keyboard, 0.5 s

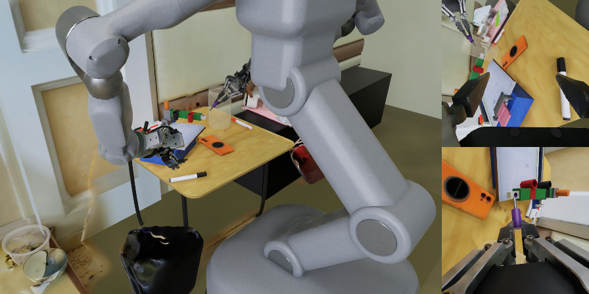R -14 533 1360, -67 72 15, -71 -69 13, 12. L -124 572 1053, 48 43 77, 23 78 -58, 88. Camera 713, 0 48 88, 100 0 0

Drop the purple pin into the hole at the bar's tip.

R> a18 r17 s6 i16 q13 l4 x12
